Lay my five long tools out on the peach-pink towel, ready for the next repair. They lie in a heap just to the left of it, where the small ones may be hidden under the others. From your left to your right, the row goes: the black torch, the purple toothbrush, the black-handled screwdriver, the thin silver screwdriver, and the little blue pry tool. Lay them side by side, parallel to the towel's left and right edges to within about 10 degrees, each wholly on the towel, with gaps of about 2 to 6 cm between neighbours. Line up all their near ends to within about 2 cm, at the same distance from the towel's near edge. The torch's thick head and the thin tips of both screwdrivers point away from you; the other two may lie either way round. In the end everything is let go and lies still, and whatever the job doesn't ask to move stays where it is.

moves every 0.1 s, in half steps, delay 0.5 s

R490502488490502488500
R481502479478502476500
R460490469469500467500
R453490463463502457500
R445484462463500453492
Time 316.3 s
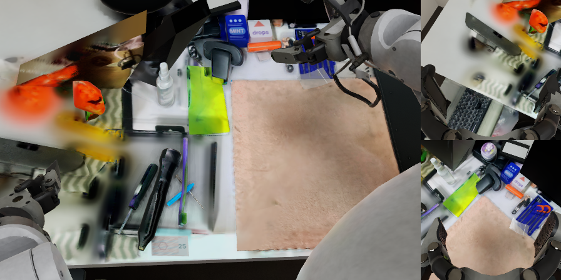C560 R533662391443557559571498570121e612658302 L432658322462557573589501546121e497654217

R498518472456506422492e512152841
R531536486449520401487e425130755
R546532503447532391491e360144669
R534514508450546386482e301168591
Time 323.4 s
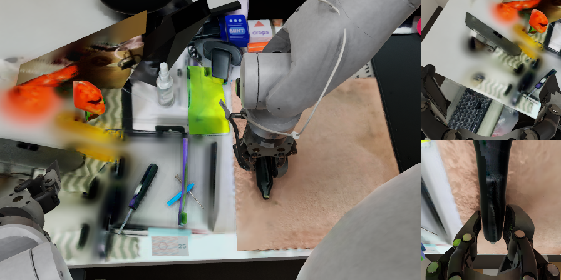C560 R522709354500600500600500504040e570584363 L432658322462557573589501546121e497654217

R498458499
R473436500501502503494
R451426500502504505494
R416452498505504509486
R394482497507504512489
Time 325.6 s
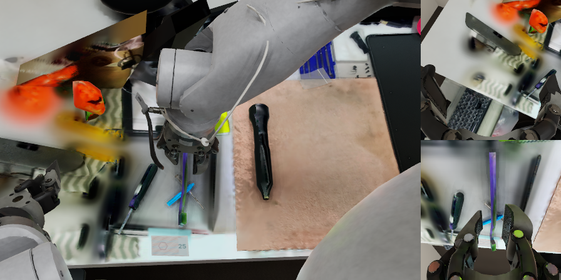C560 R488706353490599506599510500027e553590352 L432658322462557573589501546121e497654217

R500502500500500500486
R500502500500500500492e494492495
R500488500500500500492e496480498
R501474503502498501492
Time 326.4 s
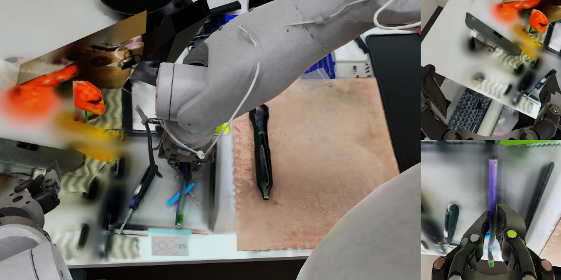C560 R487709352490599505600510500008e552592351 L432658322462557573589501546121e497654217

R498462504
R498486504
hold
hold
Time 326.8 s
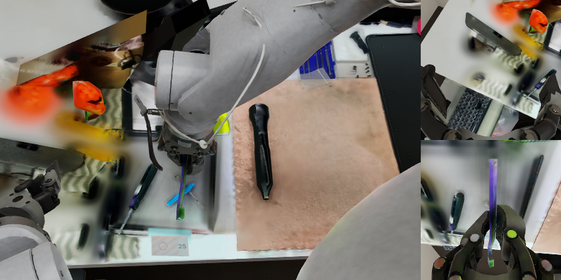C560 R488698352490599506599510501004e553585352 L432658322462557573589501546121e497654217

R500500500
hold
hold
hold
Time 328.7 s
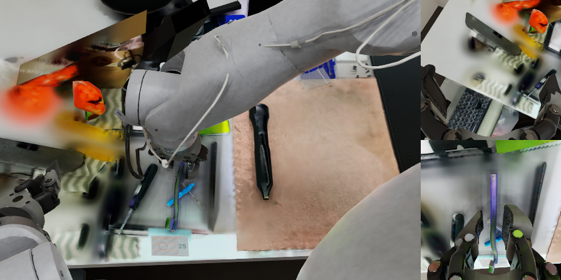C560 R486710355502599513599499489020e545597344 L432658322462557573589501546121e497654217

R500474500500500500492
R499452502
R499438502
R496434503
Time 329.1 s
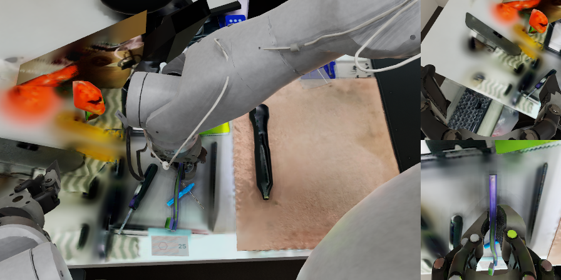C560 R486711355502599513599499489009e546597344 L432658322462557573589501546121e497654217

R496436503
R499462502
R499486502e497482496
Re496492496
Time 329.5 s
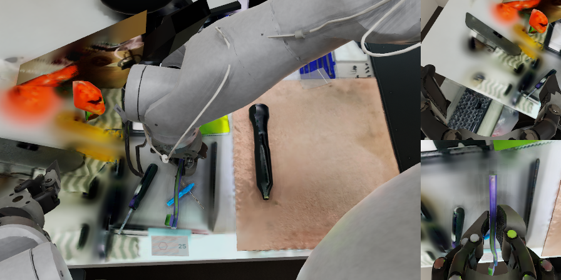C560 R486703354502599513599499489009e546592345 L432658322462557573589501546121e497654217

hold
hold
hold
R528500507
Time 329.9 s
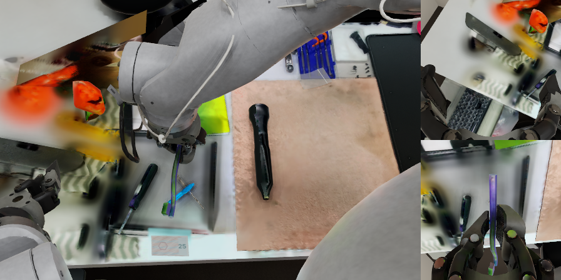C560 R486695354502599513599499489009e547585347 L432658322462557573589501546121e497654217

R556500517500496500492
R592498530
R612498535498496499492
R623498536498494499492
R625498535498496499492
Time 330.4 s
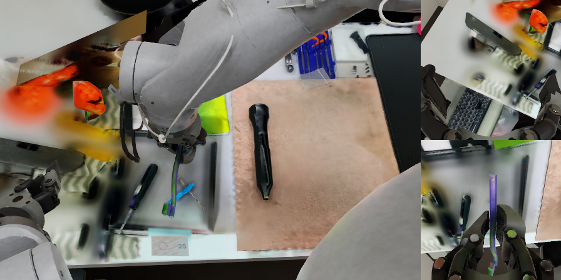C560 R489695355502599514600500490009e551581349 L432658322462557573589501546121e497654217

R626498534498496499492
R625498535498496499492
R610524530
R597550526498498499492
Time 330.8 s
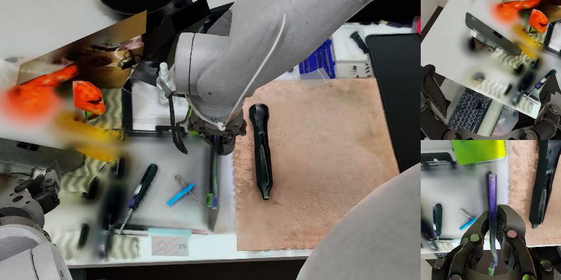C560 R508695361501599514600500495009e561575356 L432658322462557573589501546121e497654217

R564564511e532546520
R533566501e513558515
R508548497
R503530499
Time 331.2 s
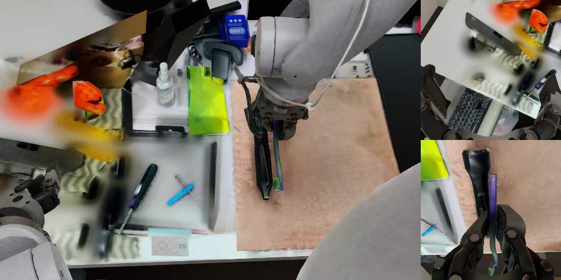C560 R531696368500599514600500499009e576571363 L432658322462557573589501546121e497654217

R499514502500502500514
R498506499500500500513
R498502499500500500510
hold
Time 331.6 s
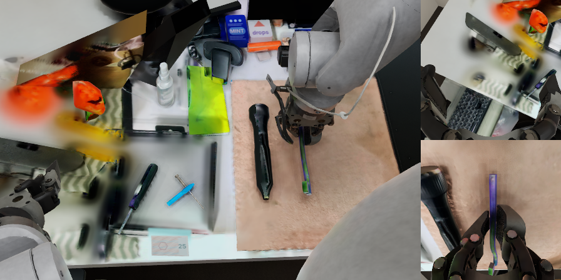C560 R540708369501599513600499500009e581577366 L432658322462557573589501546121e497654217

hold
hold
R498474499
R498448499
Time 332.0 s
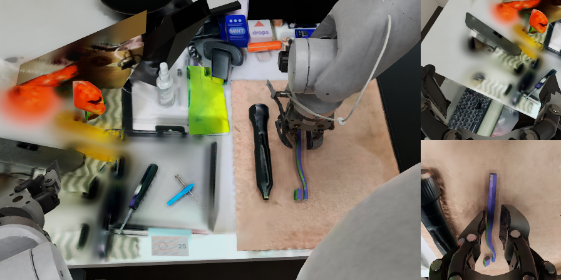C560 R540710369501599513600499500020e580580366 L432658322462557573589501546121e497654217

R472426488499512502500
R449416477497526501500
R414446457496534503500
R392482447496540504500e444526488
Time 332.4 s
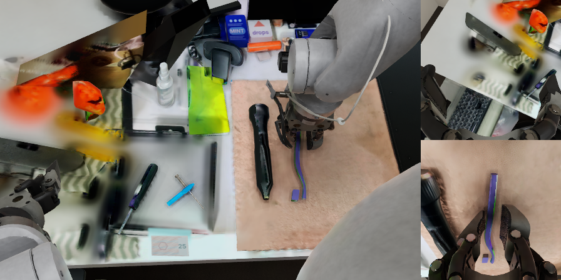C560 R540707369501599513600499500020e580577366 L432658322462557573589501546121e497654217

R386504437494544504500e434546485
R389508436491548505500
R387508435493548505500
R388510438494548504500
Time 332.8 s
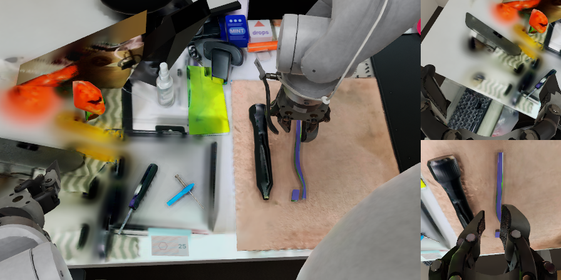C560 R528695363504599510597499477020e576574364 L432658322462557573589501546121e497654217

R392510438496542504500e451580473
R396508440496538504500e462590472
R416510440491530505500
R434508454496520504500
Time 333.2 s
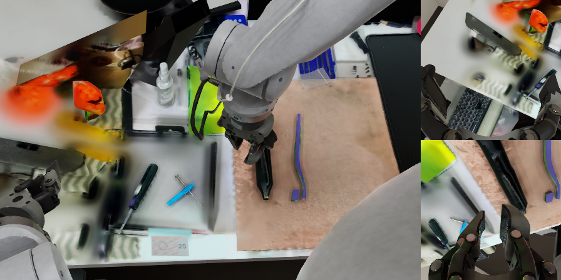C560 R508695352503600504584499446020e566582360 L432658322462557573589501546121e497654217

R467504477499510502500e487534485
R489502490e502522496
R499502497
hold
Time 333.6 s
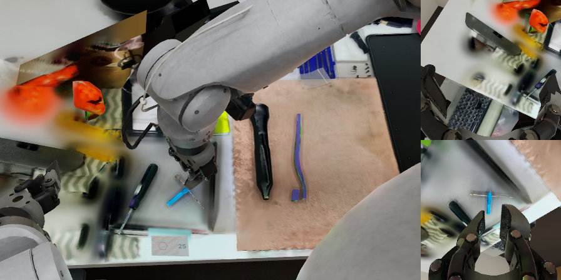C560 R486697340501600500565500424020e556594354 L432658322462557573589501546121e497654217

hold
hold
hold
hold
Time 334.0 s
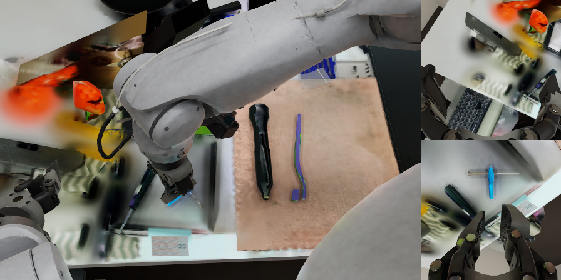C560 R483697338501600500563500422020e553599350 L432658322462557573589501546121e497654217

R497528501
R495556502
R500564496e503568481
R503558495e509570482
R502544487493502501500
R501530494
R497512496500500500480
R498504495500500500480e507524495
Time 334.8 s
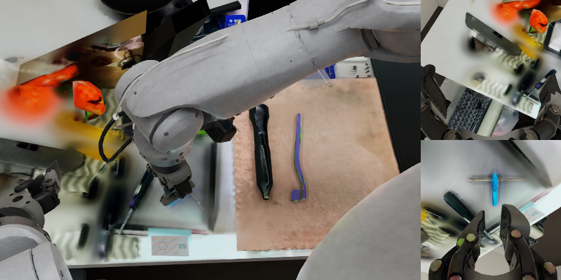C560 R482705340501600502564501423020e552604349 L432658322462557573589501546121e497654217

R500504496500500500491e510522498
R501504494497502501493
R502488496500500500493
R502472496500500500493
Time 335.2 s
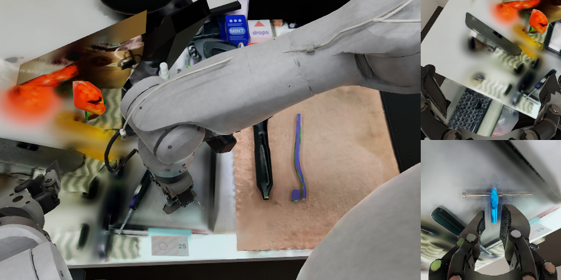C560 R482711339500600499563499422010e553612346 L432658322462557573589501546121e497654217

R499450502
R496436504e521492521
R496432504e520496519
R495434497
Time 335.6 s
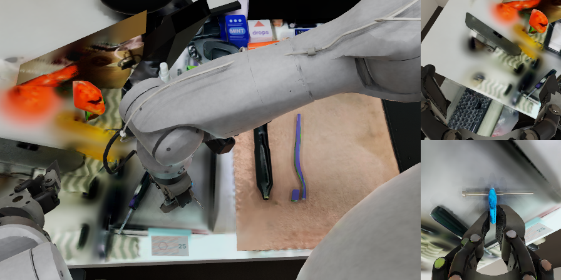C560 R483710338501600499563499423007e555613347 L432658322462557573589501546121e497654217

R496460500
R495484506
R498498504
hold
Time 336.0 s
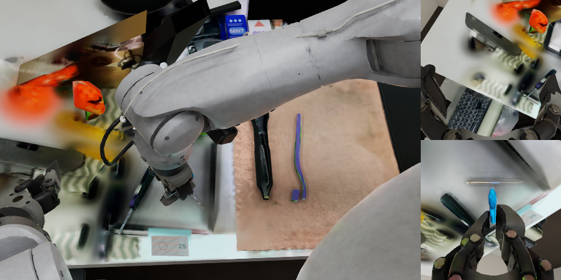C560 R483698338501600500563499423007e557611350 L432658322462557573589501546121e497654217

hold
hold
hold
hold
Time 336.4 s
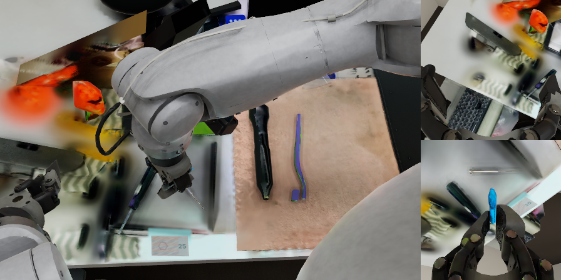C560 R483695338500600500563499423007e558610352 L432658322462557573589501546121e497654217

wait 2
Re491472505
Re480444504
R500496509e474430498
R501496507e481450497
R499498506
hold
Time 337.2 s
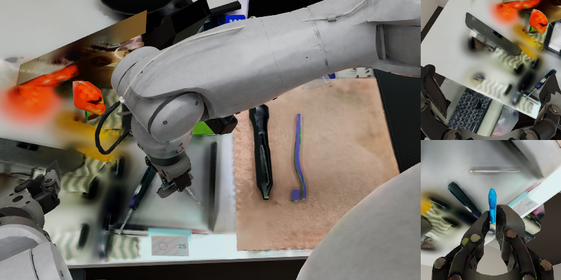C560 R482695337500600498563498422007e557608352 L432658322462557573589501546121e497654217

hold
hold
hold
hold
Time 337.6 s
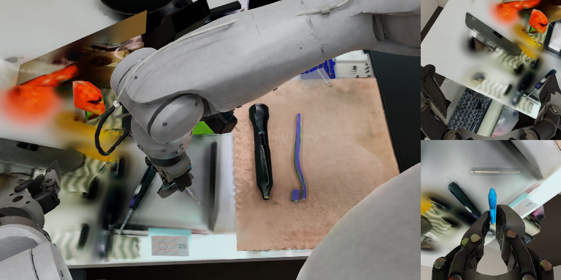C560 R482695338501600500564500423007e554601352 L432658322462557573589501546121e497654217

hold
hold
hold
R530500502498494499493
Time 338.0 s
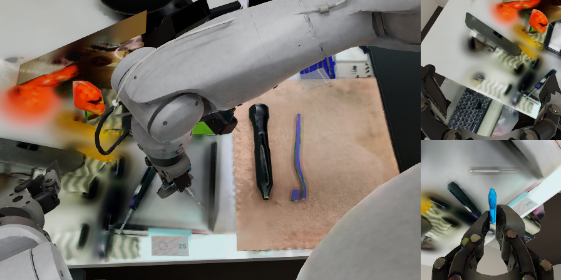C560 R482695339500600500563500423007e554599352 L432658322462557573589501546121e497654217

R559500502497488501493
R594500509499482502493
R615500510499476502493e610506561
R627500509496470500493e624510557
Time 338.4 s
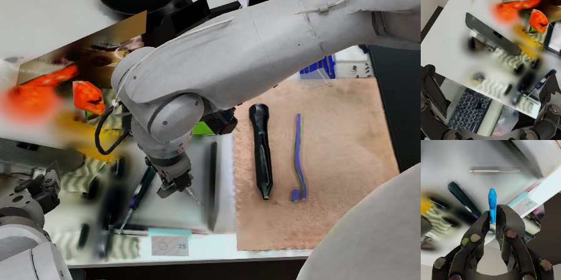C560 R482695339500600500563500423007e556598353 L432658322462557573589501546121e497654217

R627500500490470502493
R628500503494468504493
R631500507495466502493
R631500507494464499493
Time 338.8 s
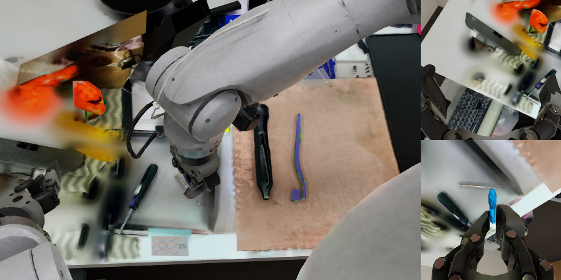C560 R502695340499600500576501435007e571596362 L432658322462557573589501546121e497654217

R629498506495464502493
R627498505495466502493
R628500503494468499493
R627500505494470499493e614472472
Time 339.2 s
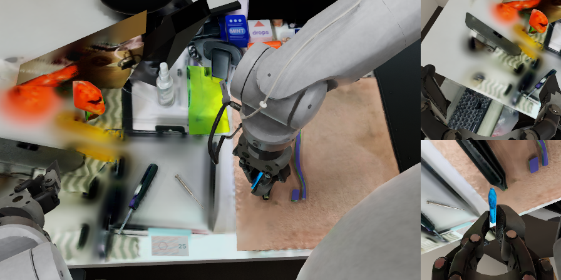C560 R524695340497600495589500454007e592595368 L432658322462557573589501546121e497654217

R628500503494474499493e613468462
R612528504496478498493
R593556501496482500493
R557566497496490498493
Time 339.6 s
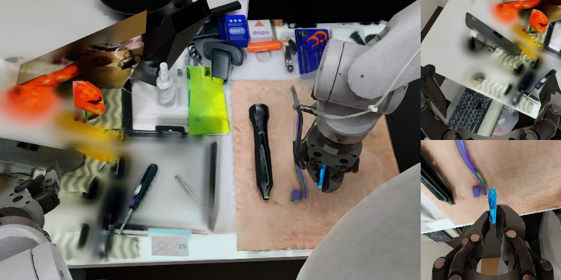C560 R553695341498600491599500485007e618591366 L432658322462557573589501546121e497654217

R528564498e459500520
R508546497e448494523
R510528503
R502512501500498500514
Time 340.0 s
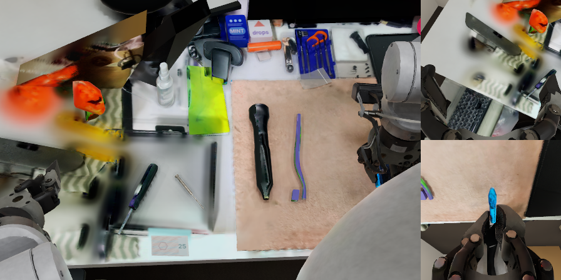C560 R571700342499599488600501502007e630589363 L432658322462557573589501546121e497654217

R504506497498498499513
R503502499498500499510e487492505
Re488492505
hold
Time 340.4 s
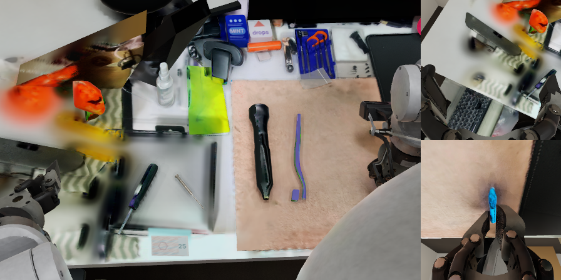C560 R575710342500599488600500502008e627590364 L432658322462557573589501546121e497654217

hold
hold
R500474500
R500448500
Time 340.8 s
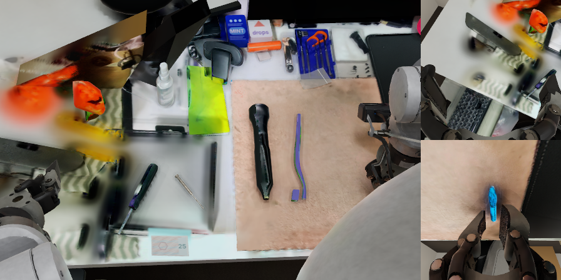C560 R575711342500599487600500502019e625590365 L432658322462557573589501546121e497654217

R470424501504494502500
R445412502504488502500e467434508
R403442506504480504500e399438528
R385476512507472504500
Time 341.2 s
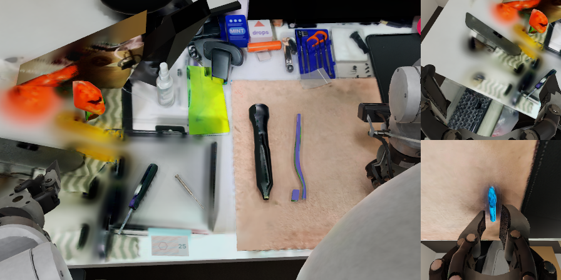C560 R576709342502599487600499502019e625587365 L432658322462557573589501546121e497654217

R376496508508468502500
R375502500506470501500e342480504
R373504500505468503500e341476488
R375504505508466502500
